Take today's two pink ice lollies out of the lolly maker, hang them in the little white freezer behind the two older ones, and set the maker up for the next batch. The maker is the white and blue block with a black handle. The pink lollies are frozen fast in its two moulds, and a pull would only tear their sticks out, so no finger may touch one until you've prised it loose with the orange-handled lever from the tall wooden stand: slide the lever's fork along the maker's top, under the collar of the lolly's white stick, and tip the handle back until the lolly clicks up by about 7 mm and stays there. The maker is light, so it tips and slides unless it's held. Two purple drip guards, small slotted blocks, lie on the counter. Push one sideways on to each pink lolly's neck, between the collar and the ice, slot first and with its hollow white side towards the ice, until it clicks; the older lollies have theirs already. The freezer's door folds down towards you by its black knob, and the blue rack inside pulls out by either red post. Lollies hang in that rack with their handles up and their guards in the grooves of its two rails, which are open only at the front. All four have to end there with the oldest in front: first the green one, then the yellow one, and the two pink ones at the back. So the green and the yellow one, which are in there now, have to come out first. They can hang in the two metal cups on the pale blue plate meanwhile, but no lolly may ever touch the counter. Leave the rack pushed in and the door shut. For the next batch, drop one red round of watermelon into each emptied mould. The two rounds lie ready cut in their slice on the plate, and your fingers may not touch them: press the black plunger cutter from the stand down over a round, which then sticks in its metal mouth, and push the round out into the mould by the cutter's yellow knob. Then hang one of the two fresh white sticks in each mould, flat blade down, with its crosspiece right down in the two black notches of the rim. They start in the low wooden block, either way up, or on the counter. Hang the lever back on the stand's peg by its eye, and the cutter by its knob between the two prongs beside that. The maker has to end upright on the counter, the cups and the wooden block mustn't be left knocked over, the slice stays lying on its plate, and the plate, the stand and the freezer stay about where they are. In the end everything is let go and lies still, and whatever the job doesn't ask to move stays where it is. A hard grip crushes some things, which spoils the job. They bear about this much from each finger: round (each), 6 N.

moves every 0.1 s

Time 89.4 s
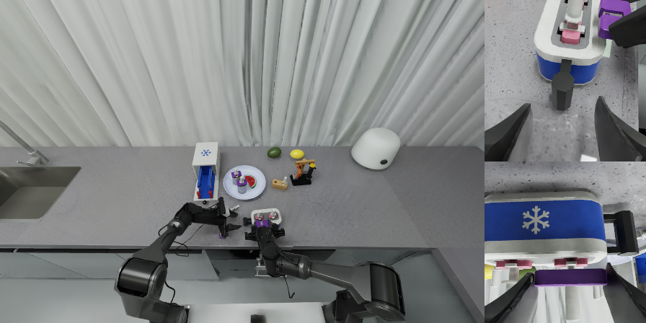C546 R516688339492559580400499490049 L492695345576562518521502402049

L502499497
hold
hold
hold
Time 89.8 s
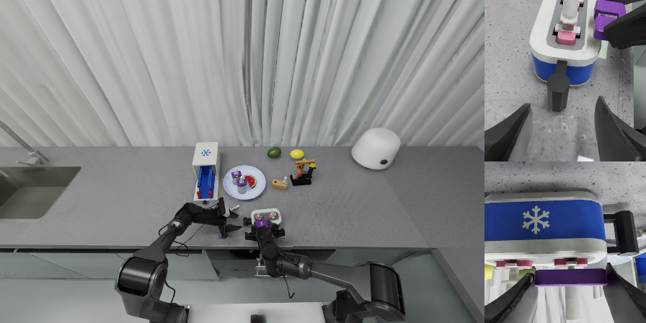C546 R516688339492559580400499490049 L492695344577562516520500402049

hold
L506505504
L511510507
L510509507
L511508507
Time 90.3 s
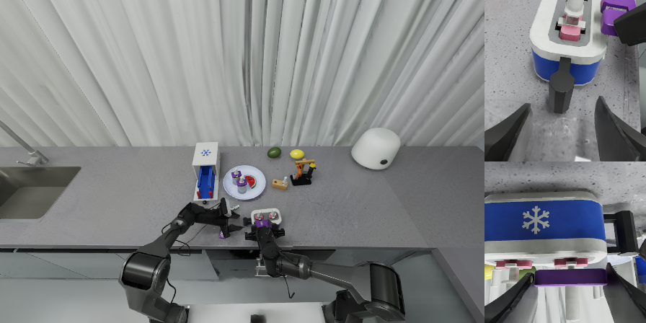C546 R516688339492559580400499490049 L494698345577562515520498402049

L512505506
L512505506
L510503505
L508502504
